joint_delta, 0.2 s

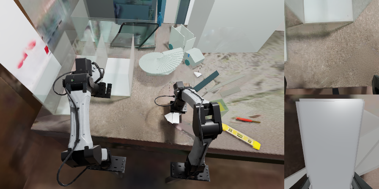R joints 11 112 75 -53 0 12, 343 -160 21, 0 0 -100, 0 -100 0, 43. L joints 12 78 99 -85 7 11, 277 270 303, 46 -2 -89, -1 -100 2, 98. Camera -127 35 937, 54 3 -84, 9 -100 2

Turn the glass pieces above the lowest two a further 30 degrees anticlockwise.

R500500500500500474514
